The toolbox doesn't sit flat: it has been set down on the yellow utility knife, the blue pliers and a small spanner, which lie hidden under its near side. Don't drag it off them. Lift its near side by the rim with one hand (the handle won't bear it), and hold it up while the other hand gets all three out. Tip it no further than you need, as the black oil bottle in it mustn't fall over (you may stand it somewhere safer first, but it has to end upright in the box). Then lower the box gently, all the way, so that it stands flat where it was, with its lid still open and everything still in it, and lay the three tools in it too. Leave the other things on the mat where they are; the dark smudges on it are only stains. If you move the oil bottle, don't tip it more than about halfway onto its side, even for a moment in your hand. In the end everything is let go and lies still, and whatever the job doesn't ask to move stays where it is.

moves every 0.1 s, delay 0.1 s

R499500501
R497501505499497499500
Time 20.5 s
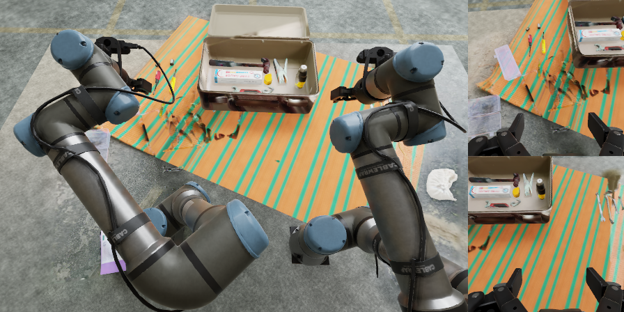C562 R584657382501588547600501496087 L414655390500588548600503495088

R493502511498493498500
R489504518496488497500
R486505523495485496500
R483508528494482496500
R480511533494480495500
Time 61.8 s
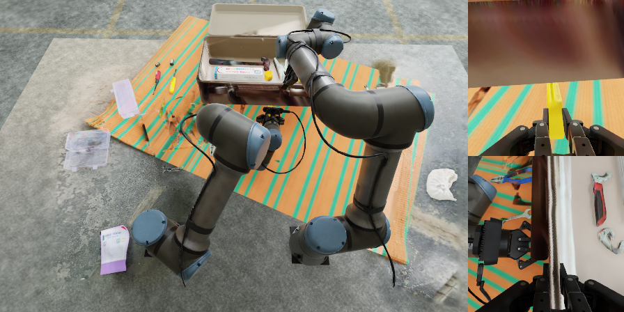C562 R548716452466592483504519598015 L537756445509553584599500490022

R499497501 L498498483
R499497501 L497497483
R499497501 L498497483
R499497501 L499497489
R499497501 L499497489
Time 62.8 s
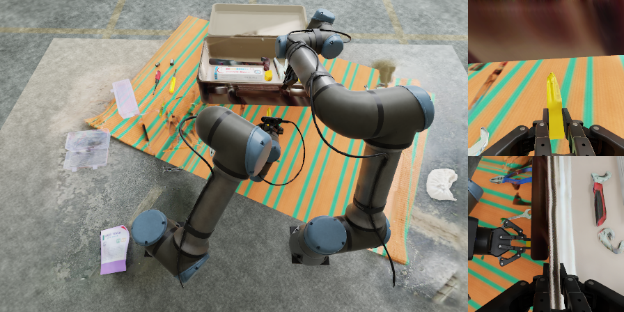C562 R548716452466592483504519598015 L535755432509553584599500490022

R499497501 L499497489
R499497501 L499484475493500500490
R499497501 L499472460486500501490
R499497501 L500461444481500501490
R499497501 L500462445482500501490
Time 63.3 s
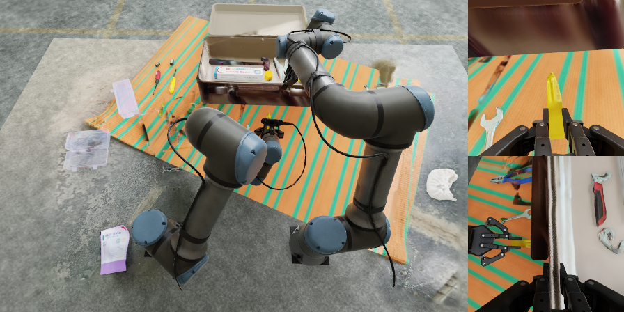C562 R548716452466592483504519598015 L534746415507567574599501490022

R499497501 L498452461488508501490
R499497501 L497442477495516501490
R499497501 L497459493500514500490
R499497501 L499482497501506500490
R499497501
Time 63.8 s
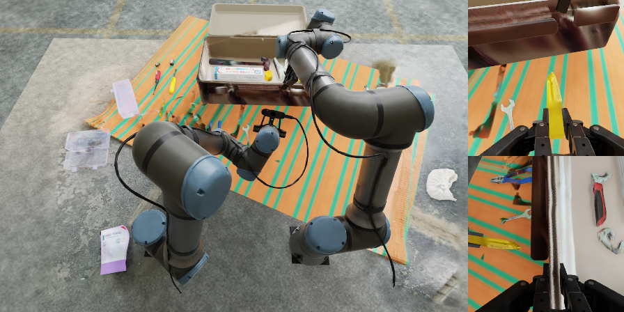C562 R548716452466592483504519598015 L533730407517572567597500476022

R499497501
R499497501
R499497501
R499497501
R499497501
R499501499502500501490
R499504498
R499504498503500501490
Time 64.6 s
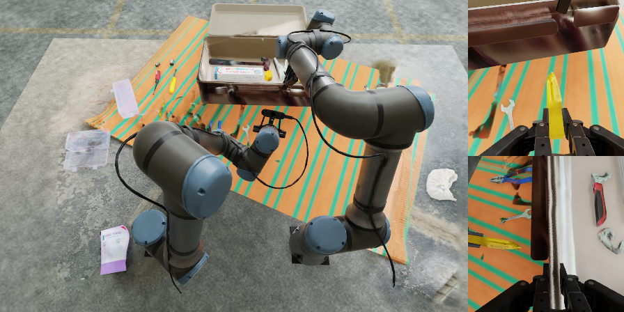C562 R548718451466592484504519598016 L533730407516572567597500476022

R499502499503500500490
R499503498504500500490
R499501498
R499502498503500501490
R499503498503500500490
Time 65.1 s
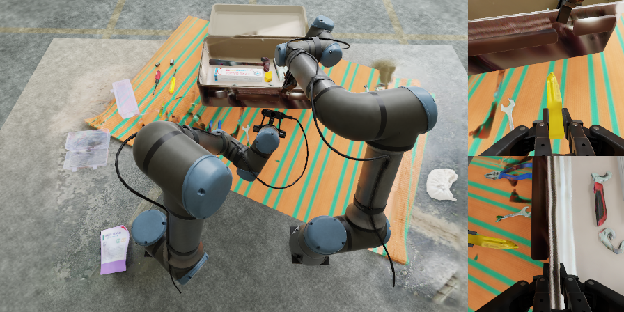C562 R548721450466593487504515599016 L533730407516572567597500476022

R499502498
R499501498503500500490
R499502498503500501490
R499502498503500501490
R499502498503500500490
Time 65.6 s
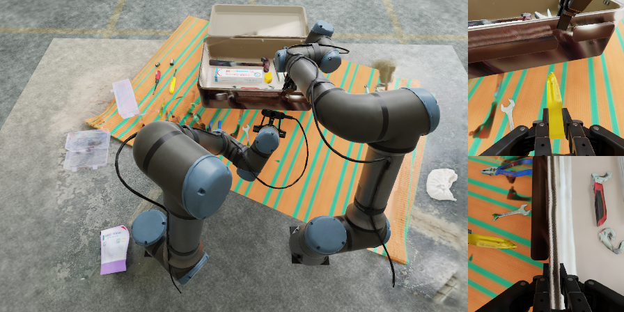C562 R548724449466593490504512599016 L533730407516572567597500476022

R499503498503500500490
R499502498
R499502498503500501490
R499503498503500501490
R499502498503500500490
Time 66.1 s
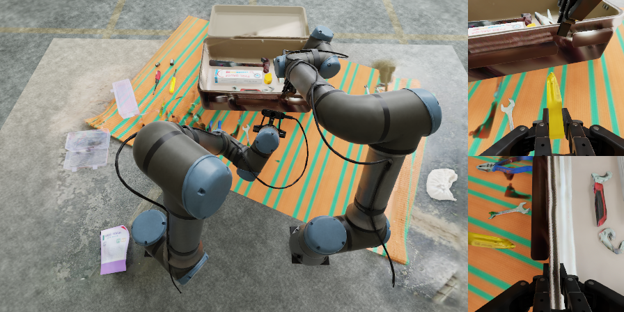C562 R548728448466594493504509600016 L533730407516572567597500476022

R499502499503500500490
R499503498503500500490
R499502499
R499500499502500500490
R499500499503500500490
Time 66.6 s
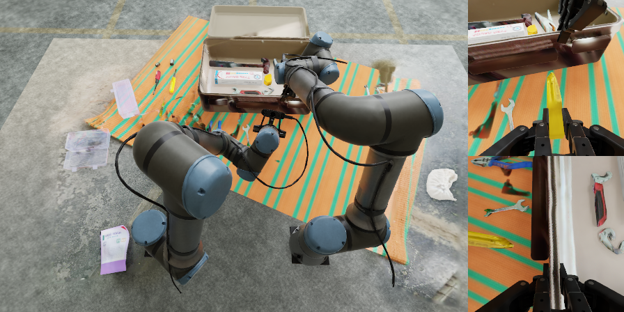C562 R548730447466594495504506600016 L533730407516572568597500476022

R499502499503500500490
R499501499
R499500500502500501490
R499500500
R499500500
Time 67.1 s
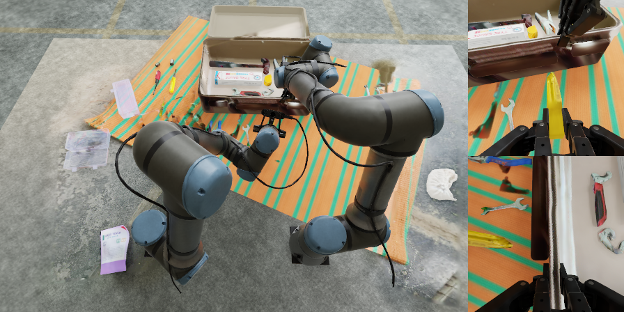C562 R548733446466594498504504600016 L533730407516572568597500476022

R499499500502500500490
R499500500
R499501499
R499502499501500500490
R500500500
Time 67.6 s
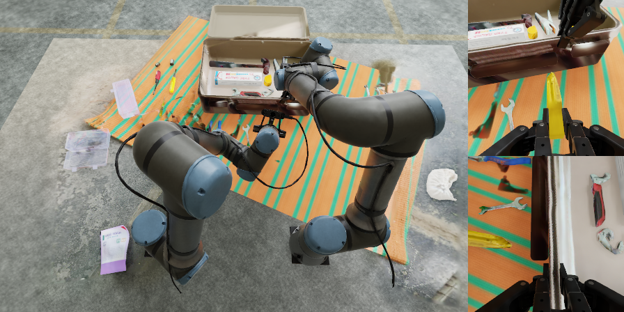C562 R548733446466594500504501600016 L533730407516572568597500476022

hold
hold
hold
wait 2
R500500500500500500538
R500500500500500500538
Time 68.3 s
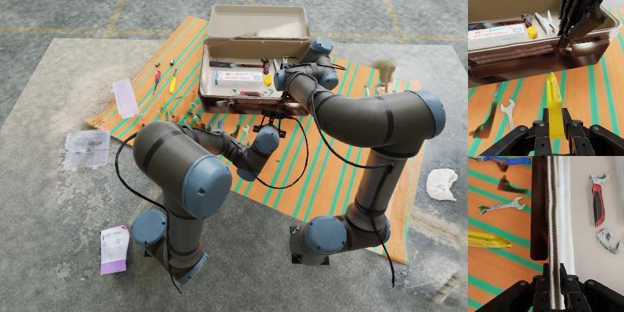C562 R548733446466594500504501600016 L533730407516572568597500476022

R500500500500500500538
R500500500500500500529
R500500500500500500517
hold
hold
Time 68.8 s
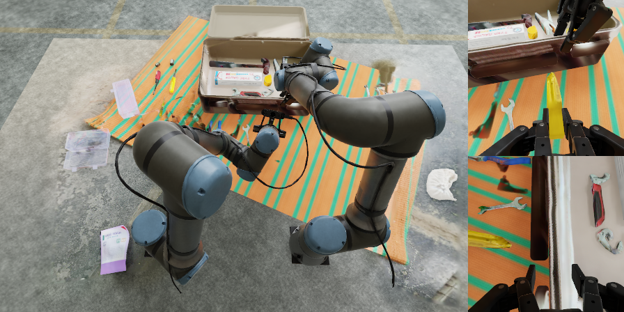C562 R548733446466594500504501600054 L533730407516572568597500476022

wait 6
R500486500 L494486508500508500490
R500473500 L488473517500516500490
R505461497499508499500 L481462527500522500490
R510460493497516497500 L479463530499523500490
R516460488496522495500 L476462534499523500490
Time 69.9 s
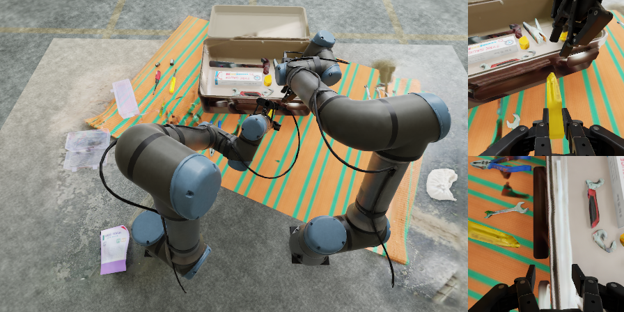C562 R549722445467595501513503599054 L528719415532572562589500454022

R519460486496522495500 L475462536500523500490
R522460484497522496500 L474462538500522500490
R523461483497522496500 L472462539500522500490
R525460482497522495500 L471461541500522500490
R526461481496521495500 L470462542501522500490
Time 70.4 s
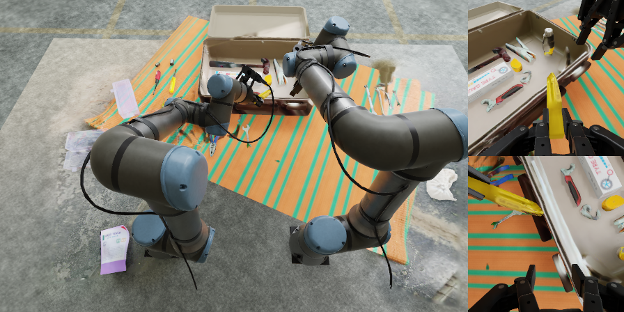C562 R559705437476597505546507589054 L516702432551573546567500426022

R528460480497522496500 L469462543501522500490
R528460479497522496500 L468463544500522500490
R518474486498514497500 L479476529500515500490
R508487494499506499500 L491490513500506500490
L500502500
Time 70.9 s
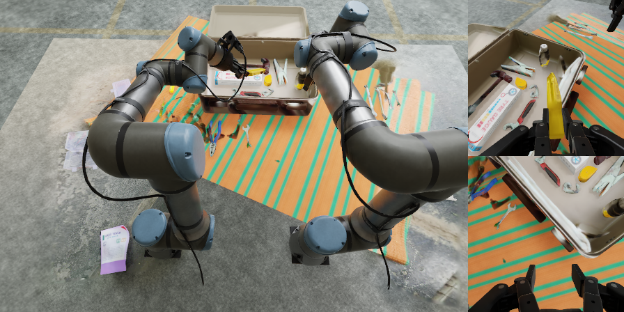C562 R568692430483598506567507574054 L506689447562572531545501411022

hold
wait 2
L501503502500501501490
L503509506499505502490
L506517513499510503490
L509526519499515504490
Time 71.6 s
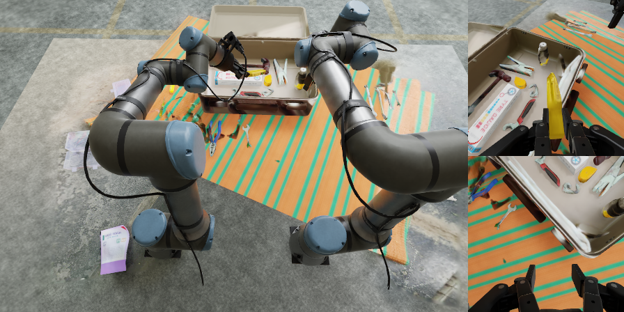C562 R568691430482598506568508573054 L506692449561574528540501409022

L512535523499519504490
L515542525499522504490
L517549526498525503490
L518554524499526502490
L518558521499527501490
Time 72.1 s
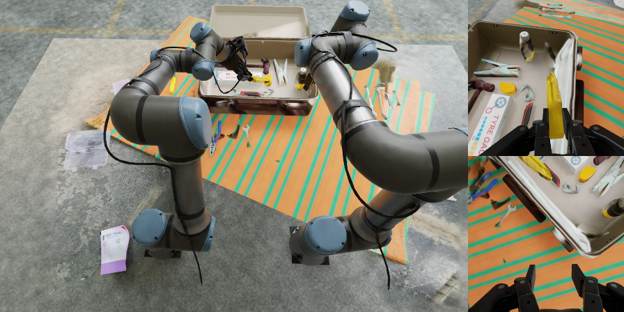C562 R568691430482598506568508573054 L513711460563578504506500400022

L518559517499527499490
L518559514498526498490
L517556510498524496490
L515551506499521496490
L512543502499517495490
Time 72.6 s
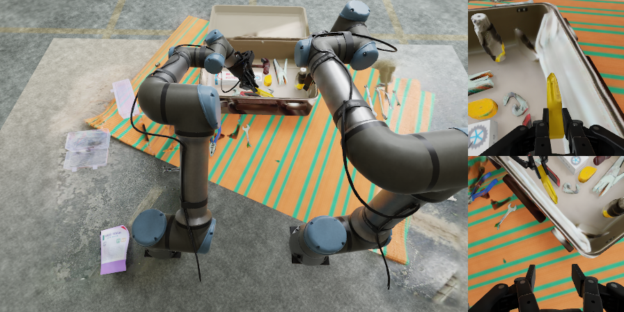C562 R568691430482598506568508573054 L521737465562575478467499405022

L509533501500513496490
L506521500500508497490
L503509500500504499490
L501502499
hold
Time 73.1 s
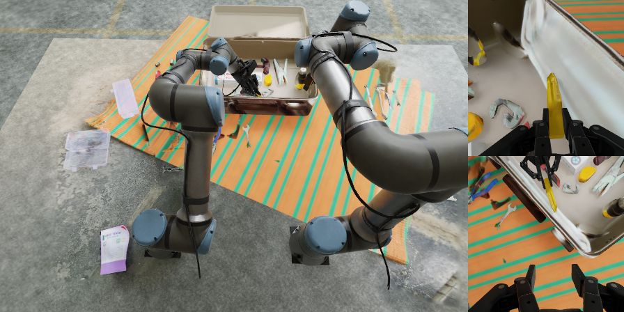C562 R568691430482598506568508573054 L523746465561573470456500410022

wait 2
R498503501
R492509502499502499500
R482518503498505499500
R472528504497508498500
R464537503496510498500
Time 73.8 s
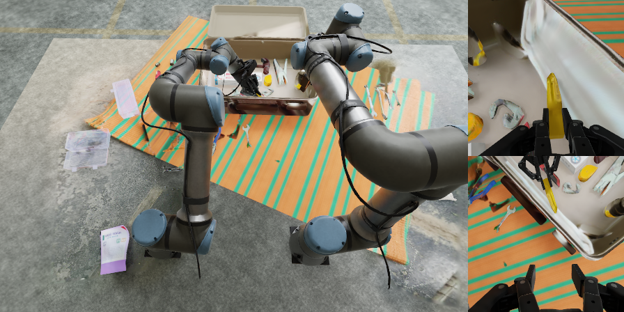C562 R563696431483598506572508569054 L523746465561573470456500410022

R458544502496512497500
R453549499495514497500
R449552495496516497500
R446555491496517496500
R446557486496517496500
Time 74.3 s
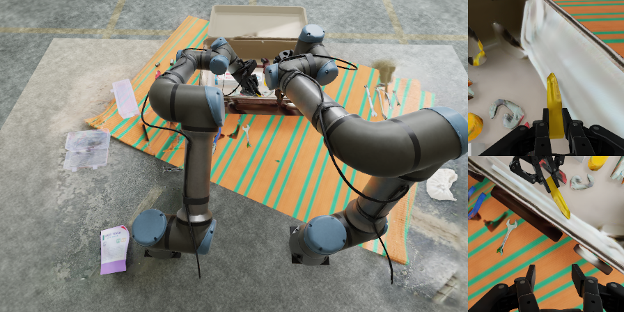C562 R539720430489599502587508548054 L523746465561573470456500410022

R447556482496517495500
R451554478497517496500
R454551476498516495500
R459548475498515496500
R464543475499514496500
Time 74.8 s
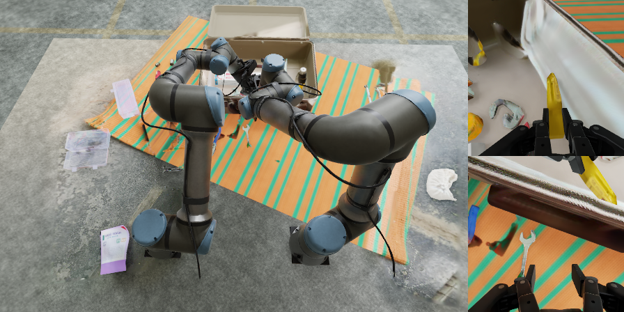C562 R520741422496600500596504526054 L523746465561573470456500410022

R470537477499512496500
R477530480500510497500
R483523484500507498500
R490515489500505499500
R495507495
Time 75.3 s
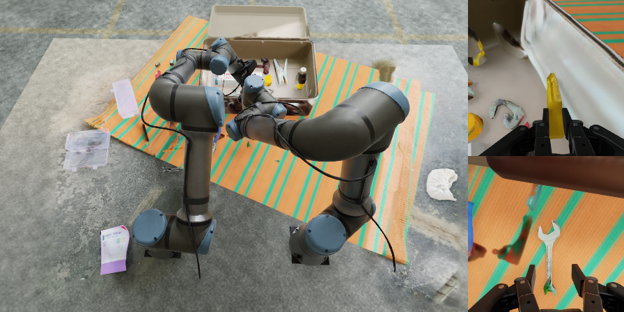C562 R509753413499600500599501511054 L523746465561573470456500410022

R499503499
hold
hold
hold
hold
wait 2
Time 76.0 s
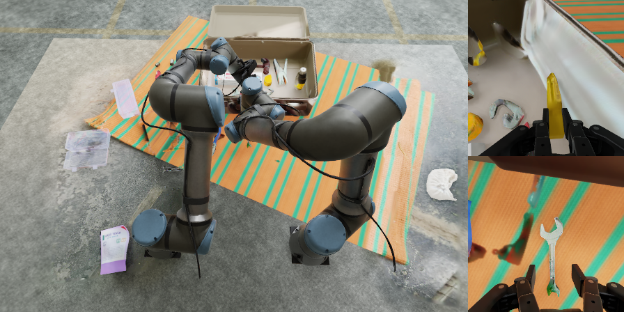C562 R509754413500600500599500511054 L523746465561573470456500410022

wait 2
L500506500
L500512500
L500517500
L500518500
L500516500
L500516500
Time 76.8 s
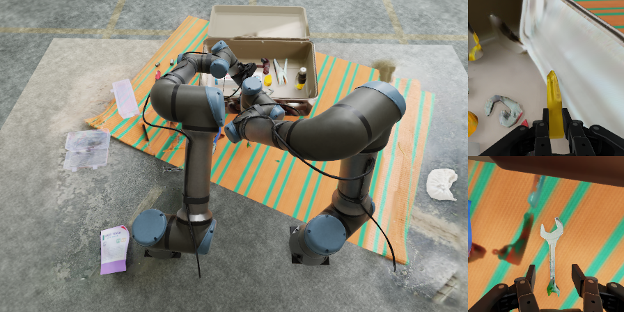C562 R509754413500600500599500511054 L523752466561573470456500410022

L500510499500500500514
L500505499500500500511
L500501499500500500511
L500500500500500500506
hold
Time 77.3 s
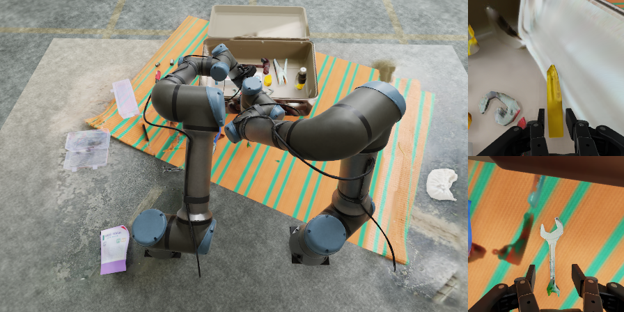C562 R509754413500600500599500511054 L523755465561573470456500410032

hold
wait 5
L498477503
L496454506
L487437513500494500528
L478438517500488500528
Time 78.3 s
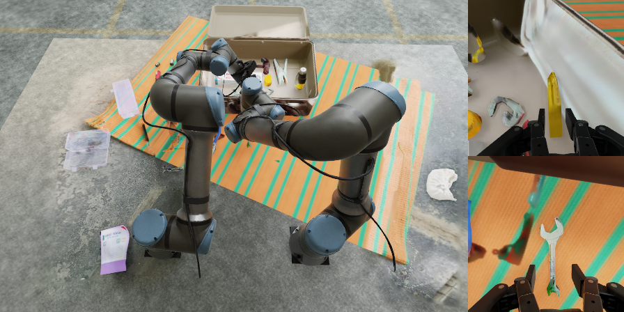C562 R509754413500600500599500511054 L522742467561573470457500410032

L467448504498482503528
L461456490497480506516
L457463479495479508500
L457462480495479508500
L458463479494480508500
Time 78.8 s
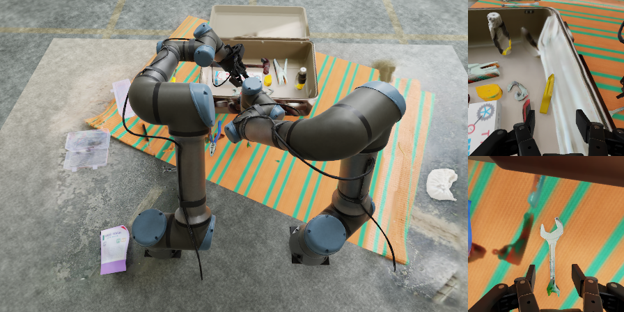C562 R509754413500600500599500511054 L505722464562577485486492401060

L457463479494480508500
L457463479494480508500
L457463479495479508500
L458463479495479509500
L457463479495479509500
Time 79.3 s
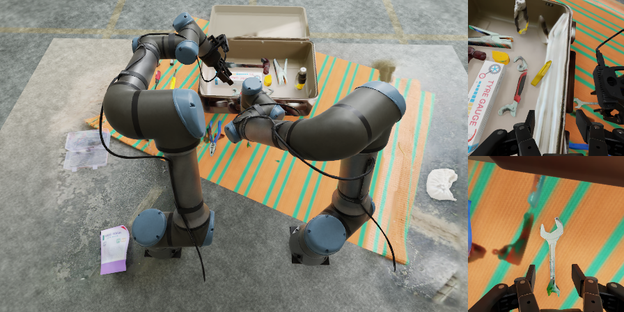C562 R509754413500600500599500511054 L486705455554584497520484403060

L472476486496487505500
L487489494498495502500
L500500500
hold
hold
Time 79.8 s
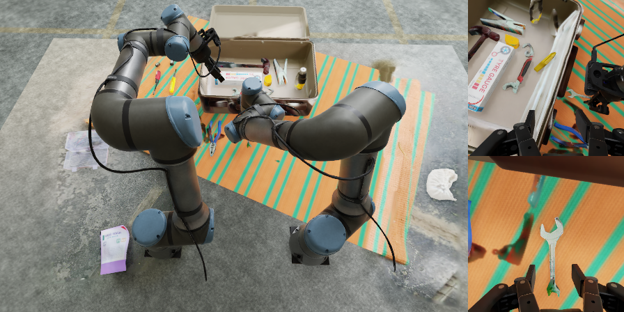C562 R509754413500600500599500511054 L479699451550587500531482407060

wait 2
R500500501500499500491
R499501501500499500491
R499502502500499500491
R500502502
R500501503
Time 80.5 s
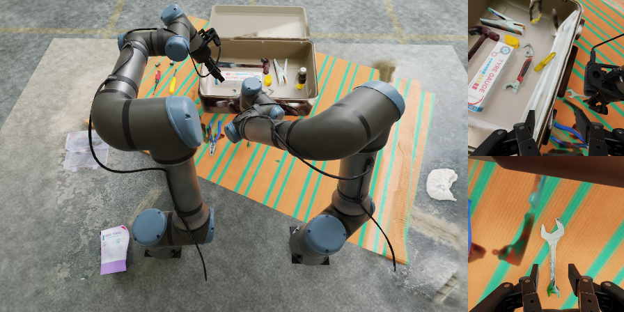C562 R509755413500600500599500512045 L479699451550587500531482407060

R500501503
R500502503
R500502503
R500501503
R500501503
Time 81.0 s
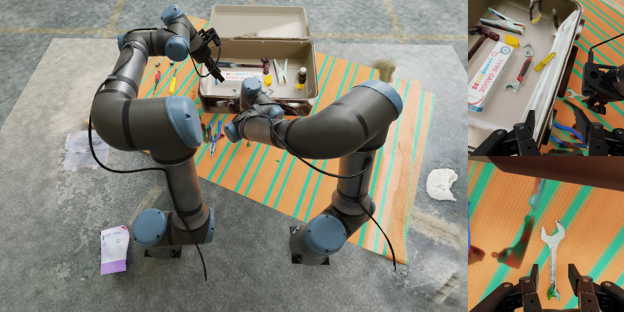C562 R509756414500600500599500512045 L479699451550587500531482407060

R500501503
R500502503
R500501504500499500500
R500502503
R500501503
